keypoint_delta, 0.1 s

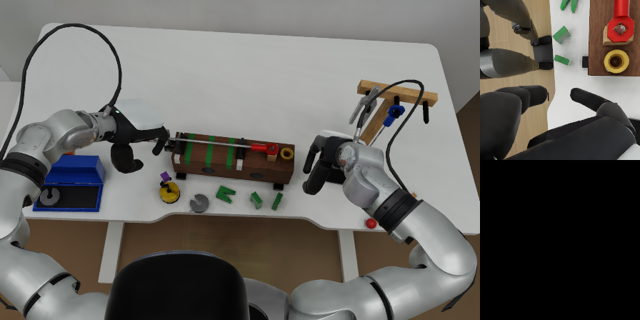R 184 734 338, -31 93 -20, 8 24 97, 27, tips -11 90 191, -11 133 194, -17 98 120, -37 101 116, -58 102 120. L -158 734 373, 4 100 -7, 71 2 71, 31, tips -6 81 198, -5 127 203, 5 92 125, 26 97 121, 46 100 126. Camera 868, 5 89 45, 100 -5 0

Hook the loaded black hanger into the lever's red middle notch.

R502500499500498496502501508t500501500i500499500 L515501488512500501495501499i500500500
